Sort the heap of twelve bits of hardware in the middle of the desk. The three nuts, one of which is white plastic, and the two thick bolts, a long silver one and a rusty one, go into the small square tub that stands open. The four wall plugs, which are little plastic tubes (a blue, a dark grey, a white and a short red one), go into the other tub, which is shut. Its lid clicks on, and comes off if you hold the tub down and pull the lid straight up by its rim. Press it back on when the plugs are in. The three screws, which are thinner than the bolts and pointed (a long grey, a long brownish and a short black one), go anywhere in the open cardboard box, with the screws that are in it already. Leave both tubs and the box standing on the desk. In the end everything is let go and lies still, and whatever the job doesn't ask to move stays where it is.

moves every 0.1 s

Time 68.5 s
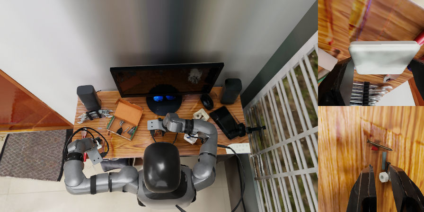C567 R499763323471596500496499600019e549714310 L417760305490597521412500453064e426692258

R492506507504504500500
R497501504
R501498504
R500498503
R499498502
R499498502
R499498502
R499498502
R499498502
R499498502
R499498501
R499498501
R499498501
R499498501
R499498501
R499498501
R499498501
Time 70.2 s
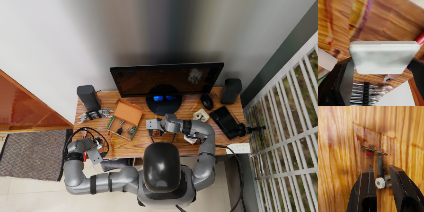C567 R497764325471596503499496600019e547716309 L417760305490597521412500453064e426692258

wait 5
R501507501
R501514501
R501519500
R501520500
R501516500
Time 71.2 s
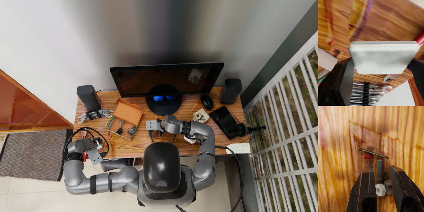C567 R497769325470595504499496600019e547718309 L417760305490597521412500453064e426692258

R501512500
R501508499
R501505499
R501504498
R501503498
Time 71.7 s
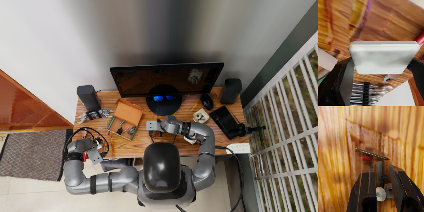C567 R497771325470595504499495600019e547719308 L417760305490597521412500453064e426692258

R501503498
R501503498
R501503498
R501503498
R501503498
R501503498
R501502498
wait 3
R500501499500499500482
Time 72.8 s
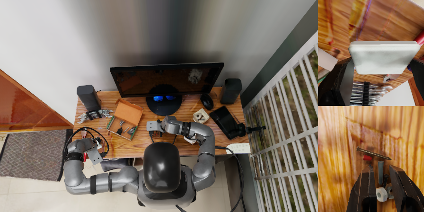C567 R497772325471596504499496600013e547719308 L417760305490597521412500453064e426692258

R500501499500499500482
R500500500500500500495
hold
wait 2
R502482499499499499496
R504464499
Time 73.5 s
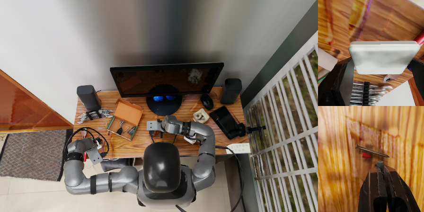C567 R498769326472596505498495600005e549716308 L417760305490597521412500453064e426692258

R519446494499495494496
R533440489498493489496
R556458484497490484496
R570482477495489483496
R578499475495489484496
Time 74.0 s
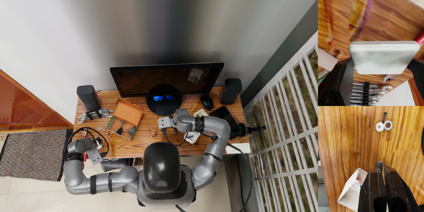C567 R521749323490599502488497599005e560697307 L417760305490597521412500453064e426692258

R575503476496489486496
R554512483497492491496
R533520489498494496496
R513526495499496499496
R507525500
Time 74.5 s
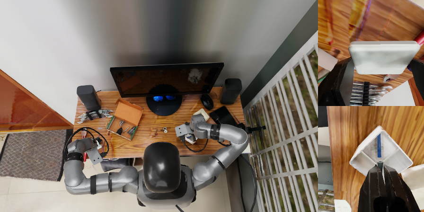C567 R540756317500600498479502598005e574694298 L417760305490597521412500453064e426692258

R502525502
R502525503
R502520503
R503515502
R503508502
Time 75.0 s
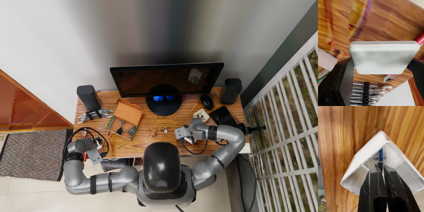C567 R540765317500600499478501598005e573699299 L417760305490597521412500453064e426692258

R502504501
R502501501
R502501501
R502501501
R502501501
R502501500
R502501500
R502501500
R502501501
R502501501
R502501500
R502501500
R502501500500501500514
R502501500500501500511
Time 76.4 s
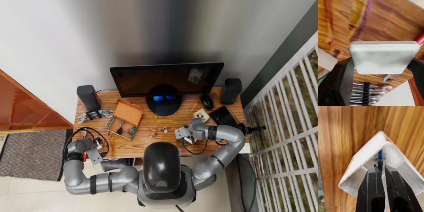C567 R540765318500600499479501598011e573699299 L417760305490597521412500453064e426692258

R502485501500501500507
R501469501
R484457502499487500500
R468454503498474500500
R449474507498462499500
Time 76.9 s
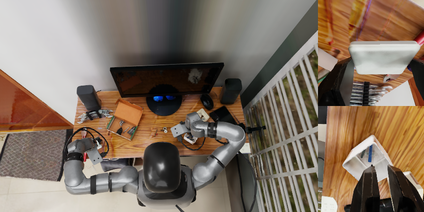C567 R532750320499600500459499591015e568692301 L417760305490597521412500453064e426692258

R439494510498457499500
R432512513499454499500
R434516518501455500500
R443524518502462500500
R453529518502469500500
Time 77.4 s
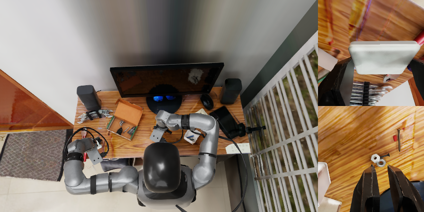C567 R501757322499600497410501544015e546697312 L417760305490597521412500453064e426692258

R469527515502482500500
R480521513502492500500
R493510510
R498504506
R501500504
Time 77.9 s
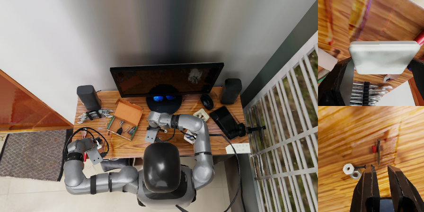C567 R494764325499600499406500533015e537703312 L417760305490597521412500453064e426692258

R501499502
R501499502
hold
hold
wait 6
R500507500
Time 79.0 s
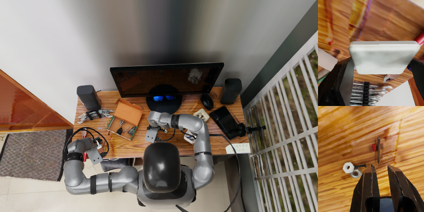C567 R494765325500600499406500533015e536703312 L417760305490597521412500453064e426692258

R500514500
R500518500
R500518500
R500515501
R501512500
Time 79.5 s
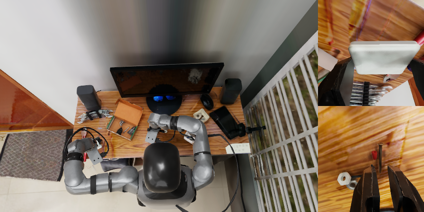C567 R494771325499600499406500534015e535707312 L417760305490597521412500453064e426692258

R501507500
R500503499
R499502499
R499502499
R500501499
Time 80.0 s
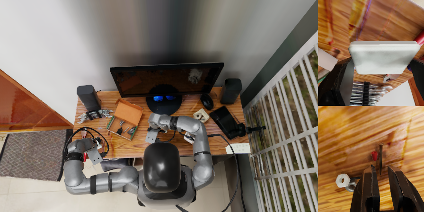C567 R494772326499600499406500534015e535707312 L417760305490597521412500453064e426692258

hold
R500501498
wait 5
R500501499500499500486
R500501500500500500486
hold
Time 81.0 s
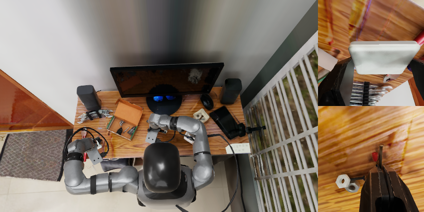C567 R494772325500600499406500533003e535707312 L417760305490597521412500453064e426692258

hold
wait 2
R500486499
R499470499500501501498
R485451499504505508498
R470441498507509515498
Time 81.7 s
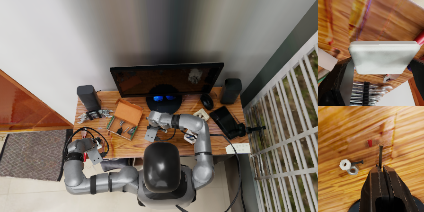C567 R492761327495600504407494537003e536703312 L417760305490597521412500453064e426692258

R449454498510513520498
R434471499511516522498
R426490502511517523498e458518493
R427497508512518522498e453525487
R446516516510515517498
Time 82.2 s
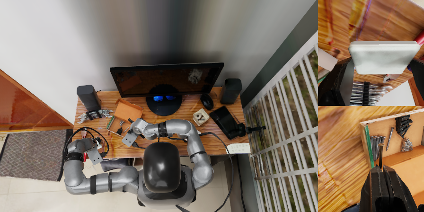C567 R463755322467592519423462551003e523705309 L417760305490597521412500453064e426692258

R465531521508511511498
R484533520505506505498
R492526514504502501498
R498513509503501500498
R500505505
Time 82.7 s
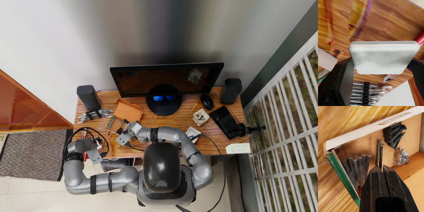C567 R456766327463589527430454555003e515714303 L417760305490597521412500453064e426692258

R500500503
hold
hold
hold
hold
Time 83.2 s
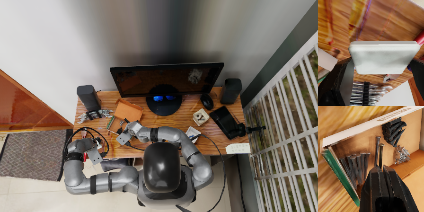C567 R456766328463589527431454555003e515714303 L417760305490597521412500453064e426692258

hold
hold
R500500500500499500516
R500499499500499500516
R504485497500499499511
